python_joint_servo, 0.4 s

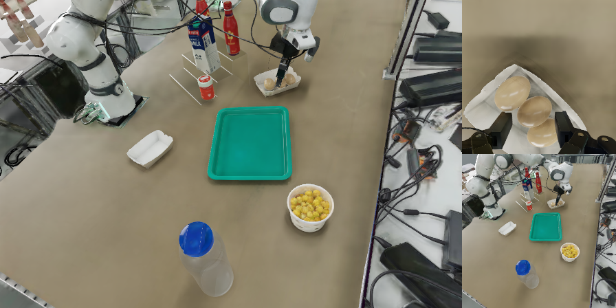R joints 19 47 11 -80 -4 115 26, 590 325 43, -22 -1 -98, 7 -100 0, 57. Camera 880 -597 728, -35 55 -76, 90 41 -12
arm.servo_j([0.331, 0.826, 0.184, -1.392, -0.068, 2.009, 0.452])
arm.gripper.move(0.057)

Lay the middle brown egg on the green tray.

arm.servo_j([0.331, 0.830, 0.183, -1.411, -0.069, 2.036, 0.451])
arm.gripper.move(0.056)
